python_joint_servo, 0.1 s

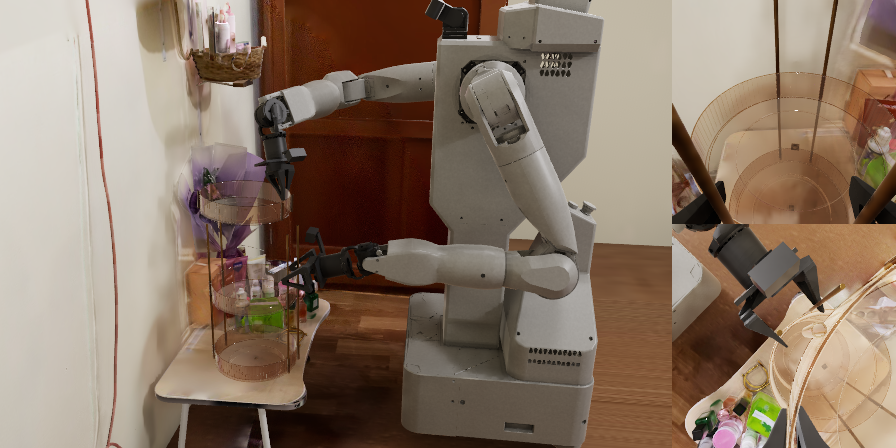R joints -82 -11 87 84 -16 -26 76, 503 224 724, -22 31 -92, 72 69 6, 6. L joints -28 9 8 -120 10 19 6, 477 294 541, 96 -6 -29, -6 -100 1, 76. Camera 145 1791 1233, 13 -93 -34, -99 -14 0
right.servo_j([-1.438, -0.196, 1.526, 1.469, -0.285, -0.454, 1.318])
right.gripper.move(0.006)
left.servo_j([-0.482, 0.154, 0.137, -2.087, 0.170, 0.339, 0.109])
left.gripper.move(0.076)

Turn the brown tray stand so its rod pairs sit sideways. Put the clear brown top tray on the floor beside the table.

right.servo_j([-1.436, -0.259, 1.527, 1.556, -0.288, -0.494, 1.310])
right.gripper.move(0.000)
left.servo_j([-0.482, 0.175, 0.151, -2.080, 0.185, 0.334, 0.145])
left.gripper.move(0.070)
